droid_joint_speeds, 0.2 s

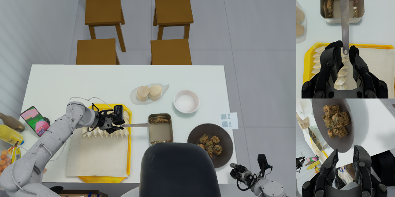R joints -123 -77 131 -124 -11 25 70, 246 -356 117, 57 37 -73, -59 -43 -68, 31. L joints 25 -32 -16 -87 39 -56 -17, 427 179 185, 4 -72 -70, -100 -6 0, 12. Camera 53 45 1342, 41 0 -91, 1 -100 0

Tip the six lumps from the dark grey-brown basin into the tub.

[0.00, 0.01, -0.08, 0.12, 0.02, -0.07, -0.08, 0.75, -0.34, 0.04, 0.47, 0.00, -0.01, 0.11, 0.22, 1.00]
